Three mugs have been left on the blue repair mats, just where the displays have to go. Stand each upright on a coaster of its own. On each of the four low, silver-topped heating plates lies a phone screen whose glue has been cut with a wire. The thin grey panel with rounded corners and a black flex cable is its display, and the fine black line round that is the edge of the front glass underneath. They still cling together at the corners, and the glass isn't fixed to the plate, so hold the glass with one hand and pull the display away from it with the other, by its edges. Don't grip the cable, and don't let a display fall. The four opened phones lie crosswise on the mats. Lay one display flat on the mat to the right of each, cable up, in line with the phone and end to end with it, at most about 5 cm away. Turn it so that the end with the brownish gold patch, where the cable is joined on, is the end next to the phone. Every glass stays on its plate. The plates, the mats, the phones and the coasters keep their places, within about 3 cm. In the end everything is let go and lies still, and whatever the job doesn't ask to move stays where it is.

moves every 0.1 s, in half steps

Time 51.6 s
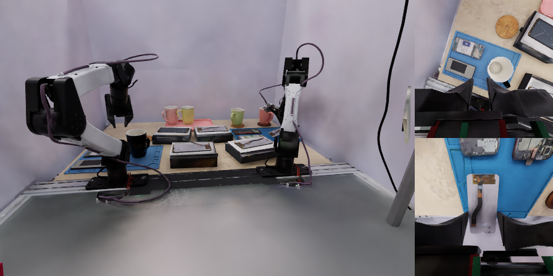C522 R605593523474596495488502599072 L409564452463572559588506548033

R493498495 L533490510510522487500
R496498498 L533490510510520487500
L533492510510520487500
L533496510508518485500
L531498508504516486500
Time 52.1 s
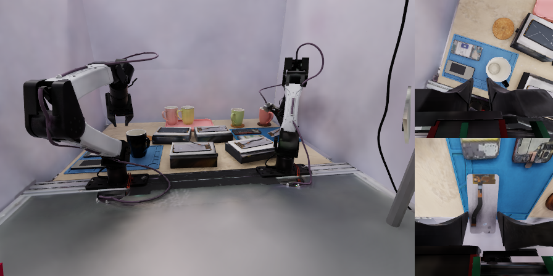C522 R604593522472596494488502599072 L410563453466570563590504543033

L526502505502512488500
L520504505499508490500
L514502502499504494500
L508502501
hold
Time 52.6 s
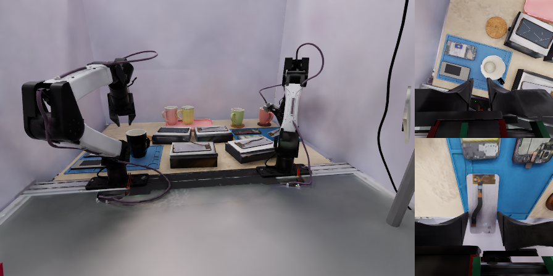C522 R603593522472596494488502599072 L413563454473570566592500539033

hold
hold
hold
hold
hold
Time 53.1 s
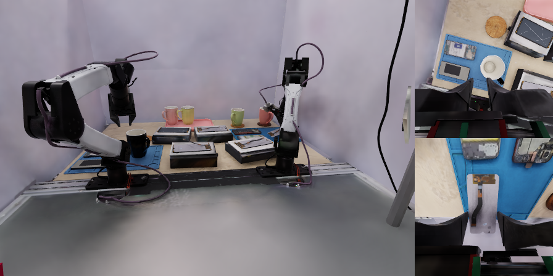C522 R603593522472596494488502599072 L414563454473571565592500539033

L496498498
L496498498
L496498498
L496498498
R502502502 L493510507
R502506502 L492522517
R502516502 L488546533
R502524502 L486566549
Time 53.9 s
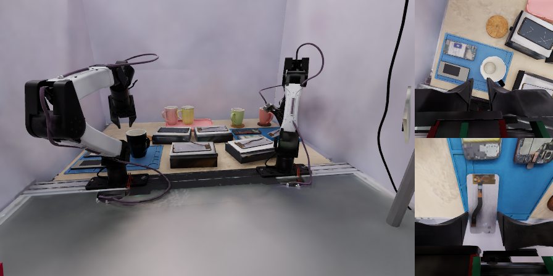C522 R603594521472596493488503599072 L413567455471571564591500541033

R503530504 L487570551
R505532509 L493558552506508499500
R506532513 L498544548510508499500
R506534513 L497536542512508500500
R507538511 L500526532510508499500
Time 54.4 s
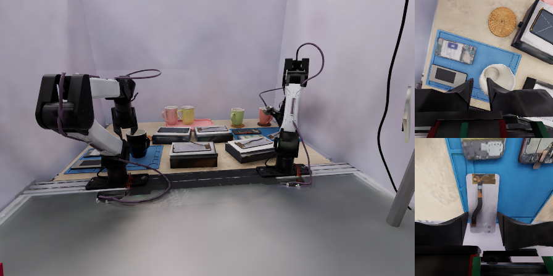C522 R603598520471596493489503599072 L411579461471573562591502542033

R505542511 L499522524508508499500
R503540510 L502512518506508499500
R502540512 L502506514504506501500
R500534512 L503504510504506501500
R501530510 L501504506502506500500
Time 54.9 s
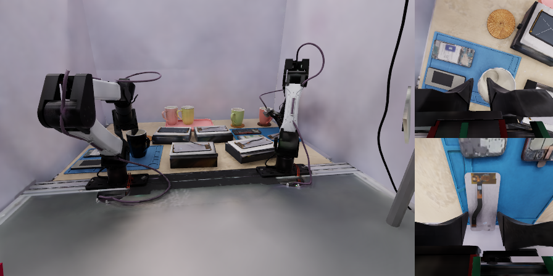C522 R604600521472596494489503599072 L411581463471572563591500541033

R501528510500496500514 L501504504502506500468
R501528510500496500514 L501506504502506500468
R501528510500496500513 L501504504502504500479
R499522508 L500504502502502500493
R497516506 L500504502502502500493
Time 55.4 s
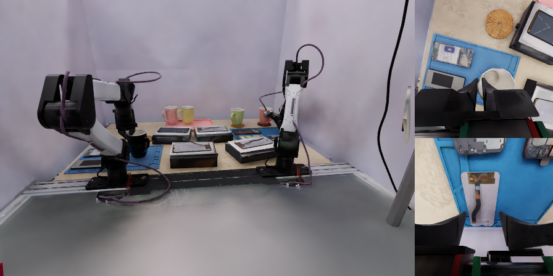C522 R604603522472596495489502599085 L411581463473571565592500539008

R498508504 L500504502500500500493
L500504502
L498504502
L498504504
hold
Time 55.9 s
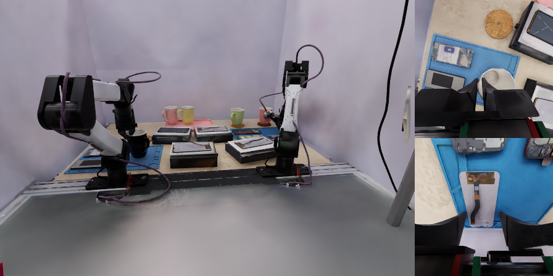C522 R605604522472596495488502599085 L411581463473571565592500538008

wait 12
R500490498 L499490504
R500484498 L499478504
R500466500 L498454504
R500450502 L498430504
R497420508 L494410533502512500493
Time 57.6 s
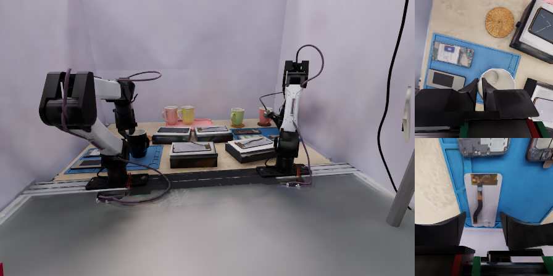C522 R604602521471595492488504599085 L411580463473574562592502538008

R493400509504502497500 L490396563506524499493
R472380498504502501500 L485408605510542499493
R451370486506502503500 L487430631512558498493
R410364462505504511500 L493444650514570498493
R376360446504506519500 L497442663518576498493
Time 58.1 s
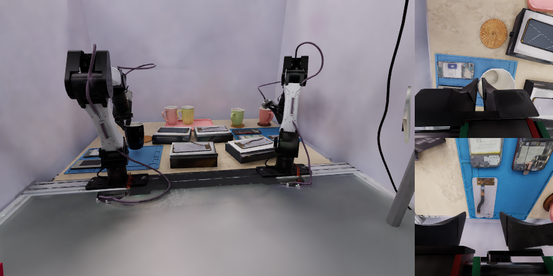C522 R600589520471595491488505599085 L406576476485579560597501523008

R351370433505508527500 L498430671524578499493
R337388417500510532500 L498424675529578498493
R331424402496510534500 L498430671529578498493
R331446400496508534500 L499440663525578497493
R332468398496508534500 L506452626523560497493
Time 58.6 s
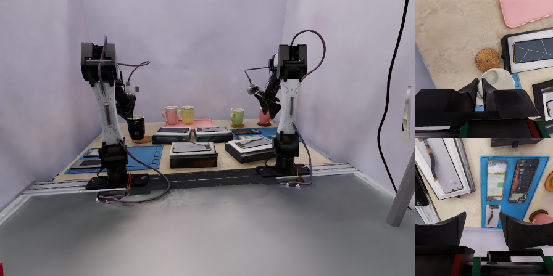C522 R570570503458590490487505599085 L401575509514576563598499480008

R333480402500506534500 L513462588519542496493
R336488410504508533500 L520470551515524494493
R336492414506508533500 L520472545513516494493
R335490420506508535500 L517464542515512494493
R333490422506510535500 L517454539515510494493
